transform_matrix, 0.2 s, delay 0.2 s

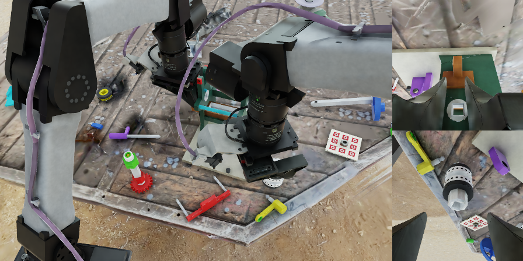R 216 -73 109, 0 -1 -100, 92 38 -1, 77. L 380 114 84, 0 1 -100, 97 -25 0, 23. Camera -82 1 558, 61 15 -78, 15 -99 -8
right matrix: -0.383 0.924 -0.005 0.216 0.923 0.383 -0.015 -0.073 -0.012 -0.010 -1.000 0.109; gripper: 0.077
left matrix: 0.254 0.967 -0.001 0.380 0.967 -0.254 0.007 0.114 0.006 -0.003 -1.000 0.084; gripper: 0.023

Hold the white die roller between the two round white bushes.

right gripper: 0.078
left matrix: 0.246 0.969 0.005 0.380 0.969 -0.246 -0.006 0.112 -0.004 0.006 -1.000 0.088
